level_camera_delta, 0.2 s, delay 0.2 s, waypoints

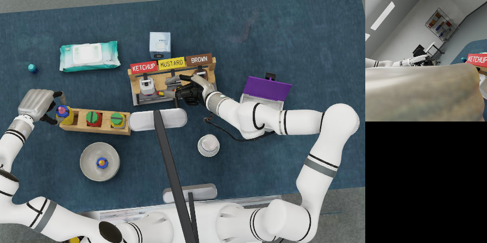R -43 1271 336, -98 -12 19, 3 75 66, 58, tips -21 88 129, -33 140 146, -32 81 87, -42 81 67, -56 83 54. L -371 1369 289, 55 83 -11, 12 5 99, 35, tips -3 93 121, 13 128 146, 18 80 84, 35 78 77, 50 82 63. Camera 1569, 0 98 19, 100 0 0

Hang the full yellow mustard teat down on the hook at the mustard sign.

R494536465508501501507t500500500i500500500 L540460500483493509465t500500500
